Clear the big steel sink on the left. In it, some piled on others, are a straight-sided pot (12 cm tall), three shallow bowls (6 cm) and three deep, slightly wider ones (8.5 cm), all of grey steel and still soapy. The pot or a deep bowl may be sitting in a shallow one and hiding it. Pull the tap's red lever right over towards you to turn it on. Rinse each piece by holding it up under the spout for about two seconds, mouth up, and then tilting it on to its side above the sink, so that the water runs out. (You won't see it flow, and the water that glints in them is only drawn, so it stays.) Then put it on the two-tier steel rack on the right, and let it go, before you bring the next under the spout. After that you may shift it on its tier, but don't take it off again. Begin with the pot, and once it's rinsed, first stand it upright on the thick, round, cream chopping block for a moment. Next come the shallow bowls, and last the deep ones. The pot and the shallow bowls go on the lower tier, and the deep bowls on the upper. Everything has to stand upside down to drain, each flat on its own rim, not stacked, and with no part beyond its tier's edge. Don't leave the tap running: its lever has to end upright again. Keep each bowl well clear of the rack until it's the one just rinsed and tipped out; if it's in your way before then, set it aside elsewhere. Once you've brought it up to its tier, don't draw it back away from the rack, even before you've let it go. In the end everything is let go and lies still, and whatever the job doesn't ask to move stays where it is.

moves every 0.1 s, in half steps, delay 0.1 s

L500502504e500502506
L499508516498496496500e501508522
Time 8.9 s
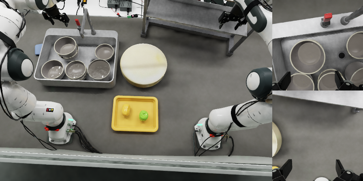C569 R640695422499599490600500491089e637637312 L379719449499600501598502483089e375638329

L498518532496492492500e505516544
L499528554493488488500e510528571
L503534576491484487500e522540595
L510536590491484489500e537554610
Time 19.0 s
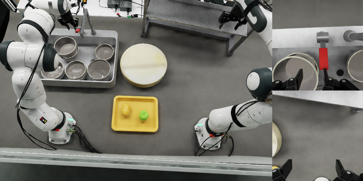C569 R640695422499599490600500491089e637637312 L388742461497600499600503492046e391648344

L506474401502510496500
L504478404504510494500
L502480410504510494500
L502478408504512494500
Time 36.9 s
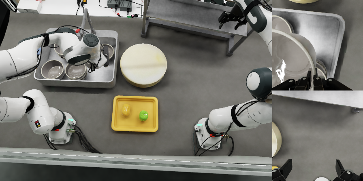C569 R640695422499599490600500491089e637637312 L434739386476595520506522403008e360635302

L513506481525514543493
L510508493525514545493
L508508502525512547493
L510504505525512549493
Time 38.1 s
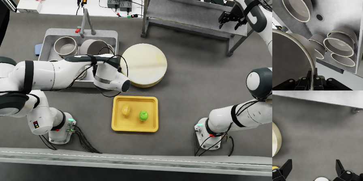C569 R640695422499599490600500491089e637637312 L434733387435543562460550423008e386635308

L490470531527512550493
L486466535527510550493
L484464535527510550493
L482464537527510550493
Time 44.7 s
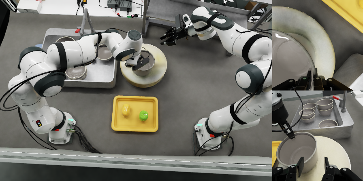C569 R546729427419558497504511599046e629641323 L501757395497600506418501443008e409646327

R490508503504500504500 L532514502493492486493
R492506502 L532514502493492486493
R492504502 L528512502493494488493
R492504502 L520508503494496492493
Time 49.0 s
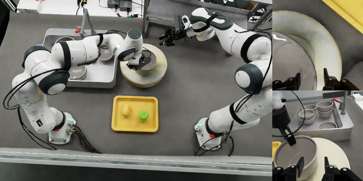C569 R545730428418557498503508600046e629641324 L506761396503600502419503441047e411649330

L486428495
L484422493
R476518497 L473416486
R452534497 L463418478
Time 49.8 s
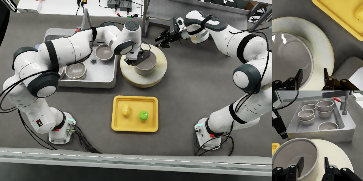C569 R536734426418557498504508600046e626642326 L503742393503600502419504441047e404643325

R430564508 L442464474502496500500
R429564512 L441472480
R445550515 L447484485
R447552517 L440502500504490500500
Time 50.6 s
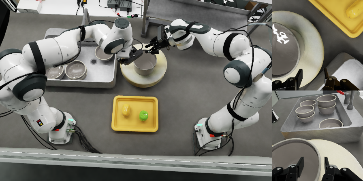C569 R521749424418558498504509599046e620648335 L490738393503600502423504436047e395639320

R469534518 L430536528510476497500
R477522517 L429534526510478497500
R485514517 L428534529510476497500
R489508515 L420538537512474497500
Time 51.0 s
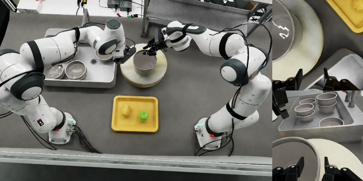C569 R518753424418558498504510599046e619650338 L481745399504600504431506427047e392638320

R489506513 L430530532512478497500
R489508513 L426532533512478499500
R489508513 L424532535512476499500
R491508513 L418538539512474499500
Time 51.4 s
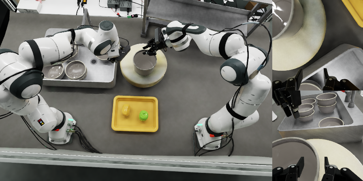C569 R518753425418558498504510599046e619651338 L472751405506600507440509420047e391638321

R491508513 L432528530512480499500
R491508513 L428532531512480499500
R491508513 L428534533512478499500
R491508513 L420538537512474499500
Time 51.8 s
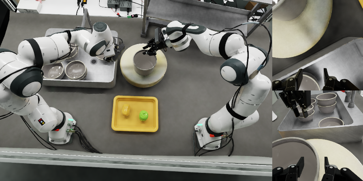C569 R518753425418558498504509599046e619651338 L463757411506599510449511415047e389638322

R491508511 L434532530512480499500
R493508508 L432534532510480499500
R494504506 L432538534510478499500
L430544540512476499500
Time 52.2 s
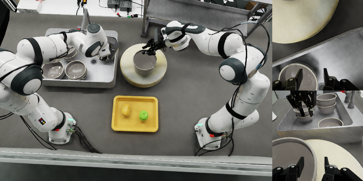C569 R517754426418557498503509600046e618652340 L454761416506599513459514410047e388638323

L440540534510480501500
R504496500 L446540531510482501500
R504496498 L454534527508484502500
R504496498 L459530525508486500500
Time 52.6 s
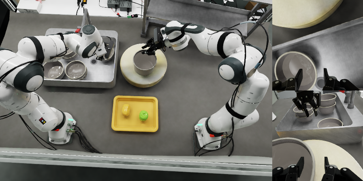C569 R516755426418557498503509600046e618653340 L445767422505599516468517407047e388639325

R504496496 L461526520508488502500
R504496496 L467522516508490502500
R504496498 L473518512506490502500
R506496498 L477516509506492502500
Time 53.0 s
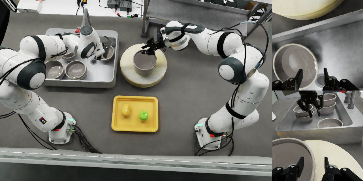C569 R516755426418557498503509600046e618653340 L441770425505598517474518405047e389639327

R506496498 L477514509506494502500
R506498498 L477514511508494502500
R506498496 L477516509508494500500
R504498496 L478514507506494502500
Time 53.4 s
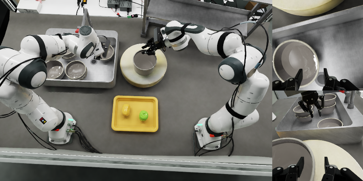C569 R516755427418557498503509600046e618653340 L439771427505598518476519405047e389640328

R504498496 L484510503506496502500
R504498496 L488506501
R504498496 L492504500
R506498498 L492504498
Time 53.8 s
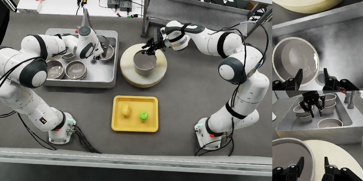C569 R516755427418557498503509600046e618653340 L438772427505598519478519404047e390640329

R506498498 L492504498
R506498496 L492504498
R504498496 L492504498
R504498496 L490504499
R504498496 L492504497
R504498496 L494502496
R504498496 L496500498
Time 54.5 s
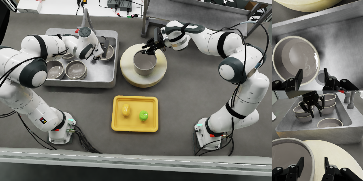C569 R516754427417556498503509600046e618653341 L437773427504598520478521405047e390640329

R504498496 L496498498
R504498496 L496498498
R504498496 L496498498
R504498494 L496498498
R504498494
R502498494
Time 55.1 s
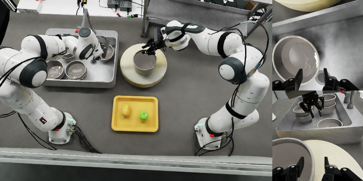C569 R516754427417556498503509600046e618653341 L437773428504598521478521405047e390640329

R504498494
R504498494 L500498496
R504498496 L502496496
R504498494 L502496496
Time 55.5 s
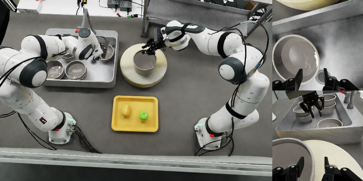C569 R516754427417556498503509600046e618653341 L436773428504598521478521405047e390640329

R504498494 L502496498
R504498494500500500460 L504516498500500500512
R504498494500500500460 L504536500500500500512
R504498494500500500460 L506552500498500500511
R504498494500500500471 L506566504
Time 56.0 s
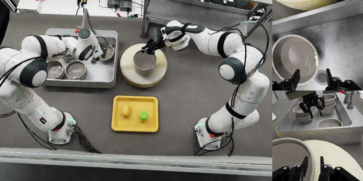C569 R516754427417556498503509600021e618653341 L436775427504598521478522405058e390640330

R504498496500500500487 L508568507
R504500496500500500491 L513566509
R506470494498502500491 L513556511
R510440493496504500491 L515546513
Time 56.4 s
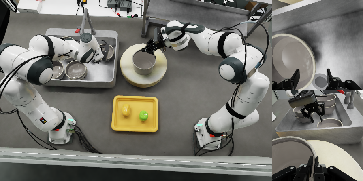C569 R516754427417556498503508600009e618652340 L435783427502598521477521405059e394643334

R511422491 L515536513
R523404487488508505491 L517534517
R537398476483512509491 L515536519
R556404466473520514491 L515530517
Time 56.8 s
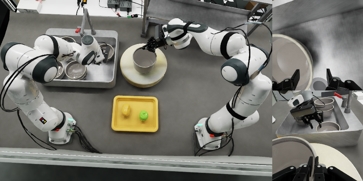C569 R518747427417555500505508600009e620650337 L436788427502598522477521405059e397645336

R572414461465526518491 L513522517
R562434464469522516491 L513516515
R566436462467522518491 L513510513
R566434462465524520491 L513508513
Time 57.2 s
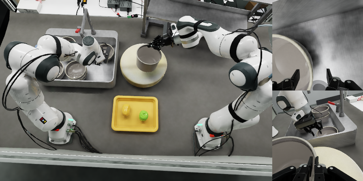C569 R527738425413549503515520597009e624644328 L436790428502598522477521405059e398646338

R554440465469520518491 L511508511
R562434464465522520491 L511508511
R566430464461524522491 L511508511
R552438469467520518491 L511508511
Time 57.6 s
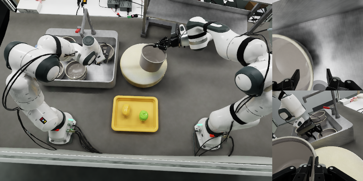C569 R536733421410542507523534591009e628640321 L436790428502598522477521405059e398646338

R558436468465522520491 L513508511
R562432468461524524491 L509508509
R568430466454526529491 L504508508
R576430465452526531491 L502506504
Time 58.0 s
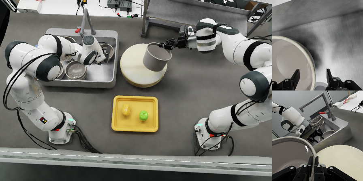C569 R545728418407536512529549582009e630638314 L437791429503598521478521405059e398647339

R578432467450524533491 L502504504
R576434469450524535491 L502502502
R572436469450522535491 L502502502
R570438472450522535491 L502502502
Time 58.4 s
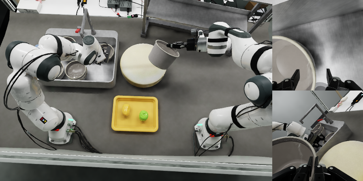C569 R557724415405526517531569565009e633636307 L437791429503598521478521405059e398647339

R570438472450520535491 L502502502
R571440474448520537491 L502504502
R571440476448518539491 L502504502
R571442476450518541491
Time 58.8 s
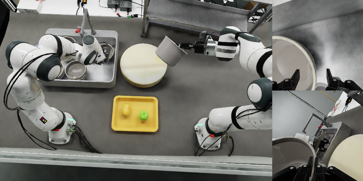C569 R568720413404517523526586545009e635635302 L437791429504598521478521405059e399647339

R573444477450516541491
R573446479450514541491
R573446481451512543491
R573448483451510545491
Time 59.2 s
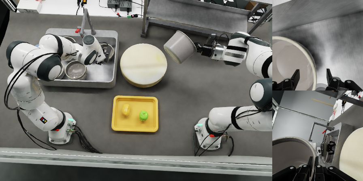C569 R580718411405507530515596522009e636635299 L438791429504598521478521405059e399647340

R549452487464506534491
R545456487468506532491
R539458490468504532491
R539458490468502532491
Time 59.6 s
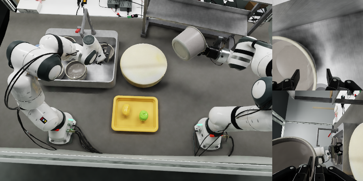C569 R589716410406500535502600505009e638635299 L438791429504598521478521405059e399647340

R529460490476502526491
R528462492479500523491
R522464493479500523491
R522464493481500523491
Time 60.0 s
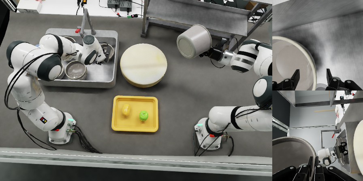C569 R594715409408495538493600496009e639635299 L437791429503598520478521405059e399647340

R522464493481500521491
R522464495483500521491
R520464495483498521491
R520464495483498521491
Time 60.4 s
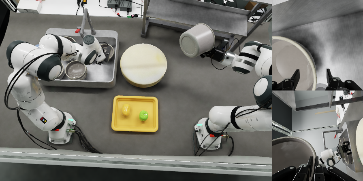C569 R597714409409493540488599490009e640635298 L437791429503598520478521405059e399647340

R516466495485498519491
R510468495489498517491
R504470494491496515491
R502470494493496512491
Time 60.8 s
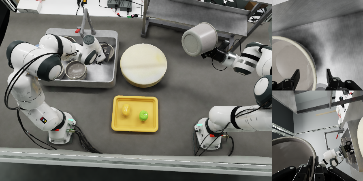C569 R599714409410492542484598486009e640635298 L437791429503598520478521405059e399647340

R502468496493496512491
R502468496493496512491
R502468496495496512491
R502468496495496512491
R502468496495496512491
R502468496495496512491
R502468496495496512491
R502468496495496512491
R502474498495496508491
R500482500496498506491
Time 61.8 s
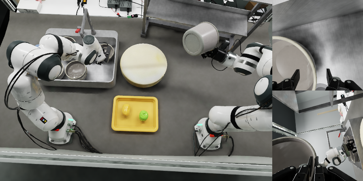C569 R600712408409489541481597485009e640635298 L437791429503598520478521405059e399647340

R498488502
R496490502
R496492502
R496492502
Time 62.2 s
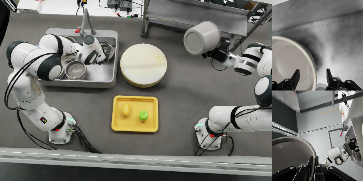C569 R600711408410487541479596484009e640635298 L437791429503598520478521405059e399647340

R496492502
R496494502
R496494502
R496496502
R498496502
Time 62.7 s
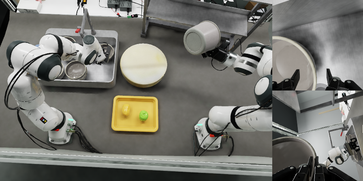C569 R600711408410487541479596483009e640635298 L437791429503598520478521405059e399647340

R498496502
hold
hold
hold
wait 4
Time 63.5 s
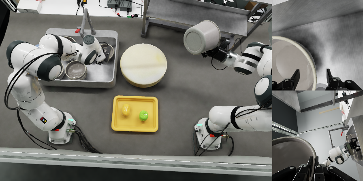C569 R599710408409487540479596483009e640635298 L437791429503598520478521405059e399647340

R526506502487500511491
R550508503475500524491
R572510504468500534491
R582518505466500540491
